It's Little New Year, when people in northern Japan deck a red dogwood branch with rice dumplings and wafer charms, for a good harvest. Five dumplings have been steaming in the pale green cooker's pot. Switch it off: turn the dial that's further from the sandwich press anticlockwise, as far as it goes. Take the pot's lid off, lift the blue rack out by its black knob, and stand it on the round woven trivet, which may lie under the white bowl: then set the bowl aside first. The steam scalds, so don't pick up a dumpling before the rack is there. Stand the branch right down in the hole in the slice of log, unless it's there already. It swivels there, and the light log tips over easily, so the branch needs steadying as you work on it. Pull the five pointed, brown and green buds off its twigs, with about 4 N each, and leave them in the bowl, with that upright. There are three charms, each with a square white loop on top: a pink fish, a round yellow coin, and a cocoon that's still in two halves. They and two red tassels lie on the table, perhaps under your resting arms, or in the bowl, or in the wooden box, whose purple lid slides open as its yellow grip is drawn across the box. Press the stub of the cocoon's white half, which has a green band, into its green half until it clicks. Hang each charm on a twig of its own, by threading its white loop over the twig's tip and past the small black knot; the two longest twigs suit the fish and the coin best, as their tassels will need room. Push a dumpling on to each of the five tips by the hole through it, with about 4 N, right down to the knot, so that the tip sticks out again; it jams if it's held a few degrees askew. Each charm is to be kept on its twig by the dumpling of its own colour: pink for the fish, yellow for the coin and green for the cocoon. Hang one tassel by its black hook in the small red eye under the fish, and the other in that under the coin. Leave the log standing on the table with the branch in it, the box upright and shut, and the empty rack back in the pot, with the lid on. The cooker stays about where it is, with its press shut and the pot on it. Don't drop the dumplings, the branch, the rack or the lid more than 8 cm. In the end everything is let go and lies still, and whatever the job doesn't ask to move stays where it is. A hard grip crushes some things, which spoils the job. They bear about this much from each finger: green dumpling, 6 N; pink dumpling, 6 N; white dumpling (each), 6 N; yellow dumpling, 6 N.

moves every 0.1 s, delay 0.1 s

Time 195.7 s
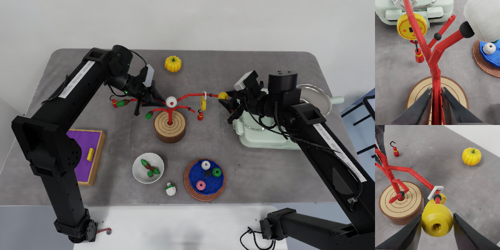C562 R533629345438556555566499575033 L485643346577563493492499400008

R492509508 L498509500499500505493
R492509508 L498509500500500505493
R492509507 L498509499500500505493
R493508506 L498509499500500505494
R494507505 L498509499500500505494
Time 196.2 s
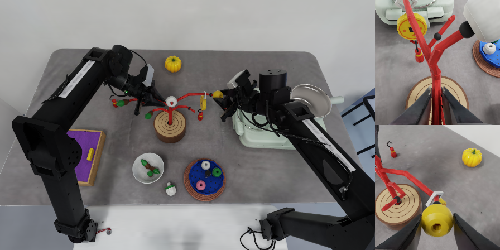C562 R529632349438556555566499575033 L485643346577563493492499400008

R494506504 L498509499500500505494
R494506504 L498509499500500505494
R494507505 L498509499500500505494
R495506504 L498509499500500505494
R497503502 L498509499500500505494
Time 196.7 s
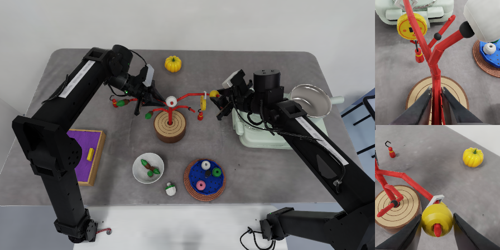C562 R527634351439556555566499575033 L485643346577563493492499400008

R497503501 L497509499500500505494
R497503500 L498509499500500505494
R497503500 L498509499500500505494
R497503500 L498509499500500505494
R497503500 L498509499500500505494
